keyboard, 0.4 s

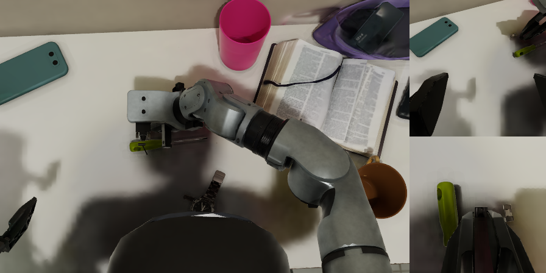R -95 683 177, -61 79 0, -1 -1 100, 10. L -273 532 40, 30 57 77, 94 -3 -34, 82. Camera 721, 0 98 22, 100 0 0

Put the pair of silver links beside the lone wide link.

R> a16 f10 w21 k1 e15 j2 x10
